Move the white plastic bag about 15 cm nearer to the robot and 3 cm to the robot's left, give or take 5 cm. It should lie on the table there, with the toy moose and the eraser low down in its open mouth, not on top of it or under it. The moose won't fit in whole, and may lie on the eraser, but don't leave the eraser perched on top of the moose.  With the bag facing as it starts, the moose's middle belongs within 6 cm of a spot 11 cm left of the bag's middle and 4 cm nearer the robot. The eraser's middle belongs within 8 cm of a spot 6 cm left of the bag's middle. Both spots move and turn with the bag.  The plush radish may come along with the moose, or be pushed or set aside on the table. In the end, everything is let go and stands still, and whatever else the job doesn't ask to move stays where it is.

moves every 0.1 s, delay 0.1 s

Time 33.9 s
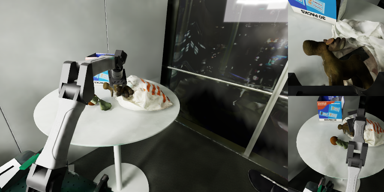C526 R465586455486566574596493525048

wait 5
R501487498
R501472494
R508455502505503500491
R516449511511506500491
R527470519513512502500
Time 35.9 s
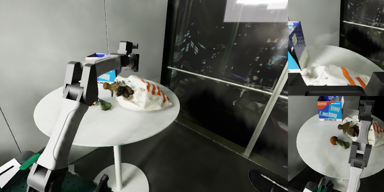C526 R490559471524522594597498476040

R532549518503516509500
R523550512501511507500
R516546507500507506500
R511544504498504505500
R510538503497503504500
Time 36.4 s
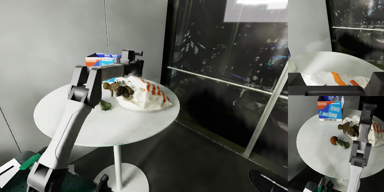C526 R496569475534519592593505464040

R509534502497502504500
R509533503498502503500
R508536502497502503500
R508536502497502503500
R508535502497502503500
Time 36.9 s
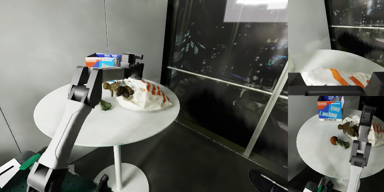C526 R496573475535519592593505464040

R507533502498501503500
R507530502498501503500
R507528502497501503500
R507524502498501503500
R507523502498501503500
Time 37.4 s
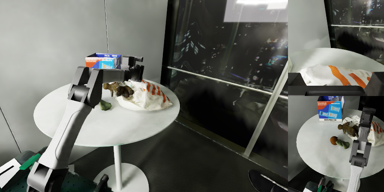C526 R496575475535519592593505463040

R507524502498501503500
R507523502498501503500
R506524502497501503500
R503522502497501503500
R502520502497500502500
R502519501496500501500
R501519501496500501500
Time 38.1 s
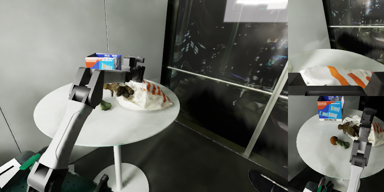C526 R498576475536518592592508462040

R501517500496500500500
R500517499496500500500
R500517499496500500500
R493517490495500501500
R485518481494500501500
R477518470492500502500
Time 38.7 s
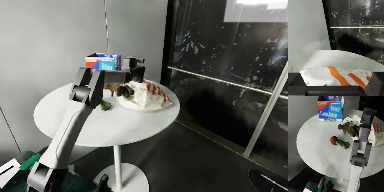C526 R498576475536516592592509462040

R471516464490499502500
R468515463490499502500
R464515464490499502500
R461515465491499502500
R459515466491498502500
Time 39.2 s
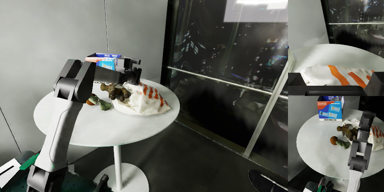C526 R492576462538522590591509460040

R467515475492498501500
R469515477492497502500
R470516478492497502500
R469515476492497502500
R472514481493497501500
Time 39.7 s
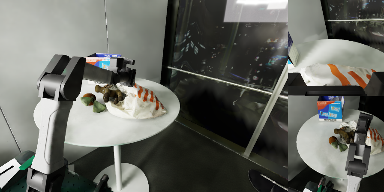C526 R484576453539525589590508458040

R474514483493496501500
R475515484493496501500
R475514484493496501500
R476514484493496501500
R476514485494496501500
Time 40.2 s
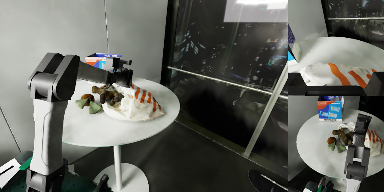C526 R481576449539527588590508458040

R476513485494496501500
R476514485493496502500
R478514487494496502500
R480513490494496501500
R481513491494496501500
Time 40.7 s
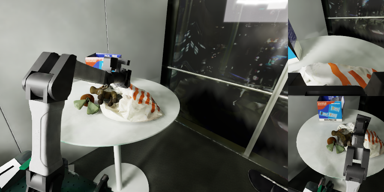C526 R479576447539527588590508458040

R482513491494496501500
R481513491495496501500
R481513492495496501500
R481514491494496501500
R482514491494496501500
R482514492494496501500
R485501493494496501500
R487489494494496501500
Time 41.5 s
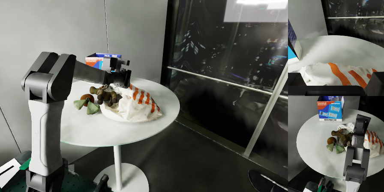C526 R479576447539528588590508458040

R490475496496496500500
R493463499498496499500
R495454501500496499500
R497441504504495498500
R492434493505494498533
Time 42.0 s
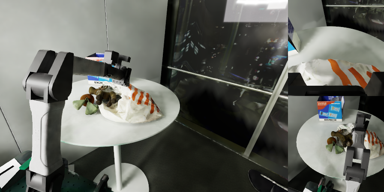C526 R478574445536543583591505458040

R487430479504493497533
R482434468502492497519
R484432476507493496500
R489426488514495495500
R486427482512495495500
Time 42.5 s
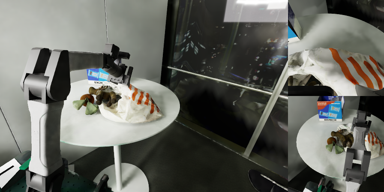C526 R475571438531553579592503462073

R482433470507494496500
R484435475508494496500
R482430476510493496500
R481431473509493496500
R479435471508493496500
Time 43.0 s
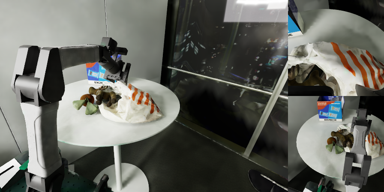C526 R472567427527562573594500465073

R481435476510493496500
R484439483511494496500
R485443485511494496500
R485446485511494496500
R485447484511495497500
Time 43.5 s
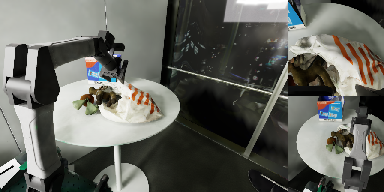C526 R469563421525566571595498468073

R485445486512495497500
R485445487512495497500
R485446487512495496500
R485448487512495496500
R485449488512495496500
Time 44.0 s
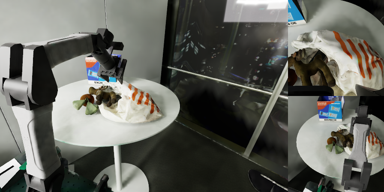C526 R468562417524568569595498469073

R486449490513495496500
R488450493513495497500
R488451493513496497500
R488452494513496497500
R489454494513496497500
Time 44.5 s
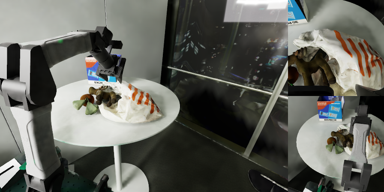C526 R467560416523568569595498470073

R489454494513496497500
R490458494512497497500
R492468495509498497500
R496483497505499498500
R500496500
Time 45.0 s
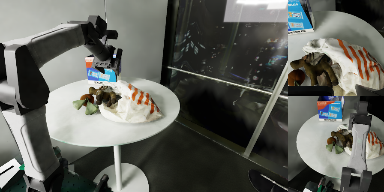C526 R464548414523559577596498473073

R501504502
R501505502
R501505502
R501505502
R501505501
R501505501
R501505501
R501505501
R501505501
R501505501
R501504500
R500503500
hold
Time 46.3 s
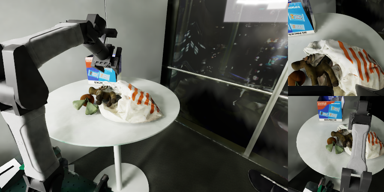C526 R464548415523559577596498473073

hold
hold
hold
hold
hold
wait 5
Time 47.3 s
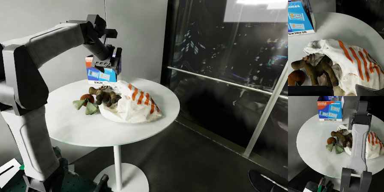C526 R464549415523559577596498473073

hold
hold
hold
hold
hold
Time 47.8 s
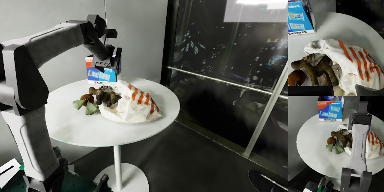C526 R464549415523559577596498473073

done
